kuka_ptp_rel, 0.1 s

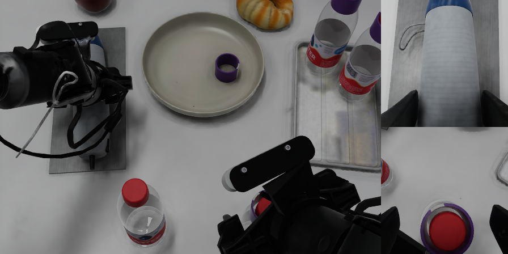R joints 59 70 -44 -24 41 36, 202 -93 172, 45 27 -85, 57 -82 4, 84. L joints -28 112 -62 41 29 -74, 399 189 35, 43 13 -89, 26 -96 -2, 54. Camera 30 -34 688, 45 7 -89, 16 -99 0

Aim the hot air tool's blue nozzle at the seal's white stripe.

R: PTP_REL {A1 0.68, A2 0.53, A3 1.47, A4 -2.66, A5 -1.05, A6 5.16}
R: GRIP(85.0)
L: PTP_REL {A1 -0.01, A2 -0.48, A3 -0.12, A4 -0.24, A5 0.18, A6 0.39}
L: GRIP(29.7)
